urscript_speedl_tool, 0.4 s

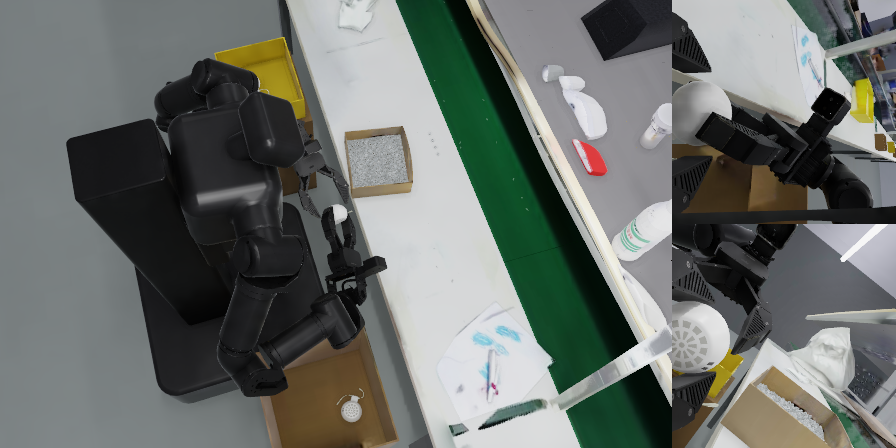R 1 1621 707, -15 2 99, 61 79 8, 65. L -8 1612 709, 46 47 -75, -87 7 -49, 79. Camera 1721, 0 92 38, 100 0 0

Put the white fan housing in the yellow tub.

speedl(in_tool([0.000, 0.000, 0.000, 0.00, 0.00, 0.00]), a=5) # right
rq_move(160) # right
speedl(in_tool([0.000, 0.000, 0.024, 0.00, 0.00, 0.00]), a=5) # left
rq_move(71) # left
